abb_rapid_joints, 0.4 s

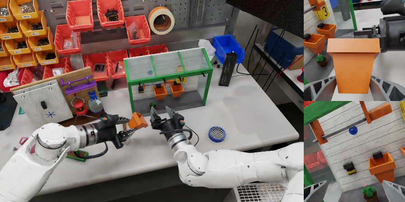R joints -14 -44 -25 -111 82 -46 -46, 574 -46 100, 96 29 3, 28 -88 -39, 66. L joints 62 -27 -63 -114 -44 29 -37, 478 72 128, 45 -77 -45, -89 -42 -18, 35. Camera -8 10 774, 69 -3 -73, -8 -100 -3
T_ROB_R: MoveAbsJ [-13.5,-44.0,-24.5,-110.7,81.6,-46.4,-45.7], vmax, fine, tool0;
T_ROB_R: g_MoveTo 65.5;
T_ROB_L: MoveAbsJ [61.8,-27.3,-63.3,-113.6,-44.1,28.6,-36.6], vmax, fine, tool0;
T_ROB_L: g_MoveTo 34.9;

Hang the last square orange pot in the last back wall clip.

T_ROB_R: MoveAbsJ [-21.0,-37.7,-20.6,-119.3,84.8,-52.6,-36.1], vmax, fine, tool0;
T_ROB_R: g_MoveTo 72.9;
T_ROB_L: MoveAbsJ [61.8,-27.5,-63.3,-113.5,-44.1,28.6,-36.7], vmax, fine, tool0;
T_ROB_L: g_MoveTo 0.0;
